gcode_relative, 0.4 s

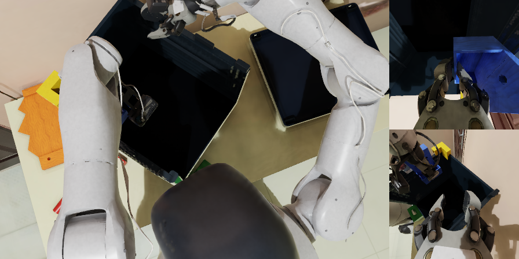R 550 -109 442, 23 83 -50, 96 -28 -3, 44. L 481 62 330, 8 8 -99, -43 90 4, 4. Camera 169 -7 1166, 16 -10 -98, -51 -86 0

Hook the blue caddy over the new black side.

T1 G91 G1 X0.0 Y0.0 Z0.0 A0.0 B0.0 C0.0 S44.6
T2 G91 G1 X-0.7 Y-0.3 Z-9.3 A0.0 B0.0 C0.0 S0.0
